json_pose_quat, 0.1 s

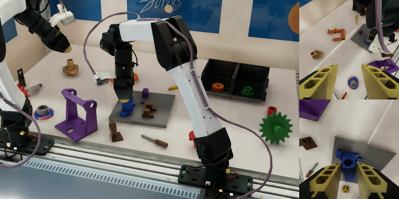R 253 47 72, -1 2 -100, 94 33 0, 31. L 268 252 231, 45 -50 -74, -74 -67 0, 50. Camera -816 -344 756, 82 23 -52, 27 -96 0
{"right": {"position": [0.253, 0.047, 0.072], "rotation": [0.010, -0.578, -0.816, -0.006], "gripper": 0.031}, "left": {"position": [0.268, 0.252, 0.231], "rotation": [0.146, 0.854, -0.378, 0.327], "gripper": 0.050}}

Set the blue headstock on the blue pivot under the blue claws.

{"right": {"position": [0.259, 0.052, 0.079], "rotation": [0.004, -0.637, -0.770, -0.019], "gripper": 0.000}, "left": {"rotation": [0.145, 0.854, -0.378, 0.327]}}
